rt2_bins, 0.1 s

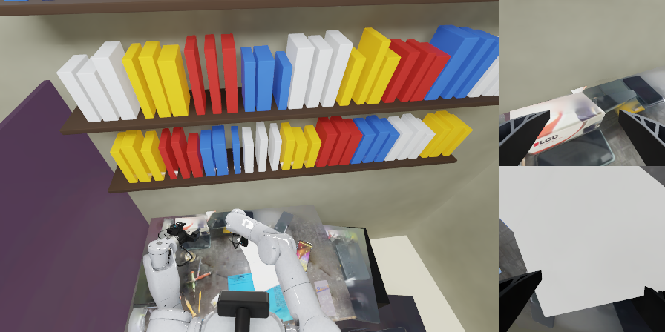R 494 -33 58, 10 -39 -92, 30 89 -35, 88. L 469 301 196, 79 -24 -57, -26 -96 3, 90. Camera -51 -19 1253, 67 3 -74, 5 -100 0

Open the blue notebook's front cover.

0 130 129 126 129 128 127 4 128 128 128 128 128 128 0
